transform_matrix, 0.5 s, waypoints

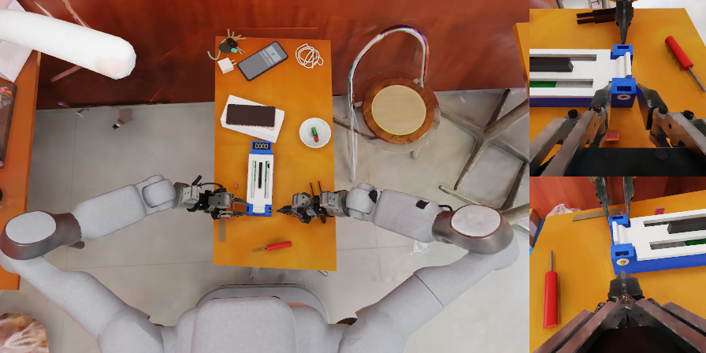R 359 -74 38, 4 77 -64, 100 -5 0, 0. L 366 25 50, -4 -81 -59, -100 5 0, 28. Camera 118 -30 1391, 25 0 -97, -1 -100 0
right matrix: 0.034 0.999 0.035 0.359 0.639 -0.049 0.767 -0.074 0.768 -0.004 -0.640 0.038; gripper: 0.000
left matrix: -0.034 -0.999 -0.042 0.366 -0.584 0.054 -0.810 0.025 0.811 -0.003 -0.585 0.050; gripper: 0.028

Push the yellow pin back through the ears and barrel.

right matrix: 0.035 0.999 0.037 0.360 0.640 -0.051 0.767 -0.074 0.767 -0.003 -0.641 0.038
left matrix: -0.033 -0.999 -0.041 0.366 -0.584 0.052 -0.810 0.026 0.811 -0.003 -0.585 0.050; gripper: 0.000
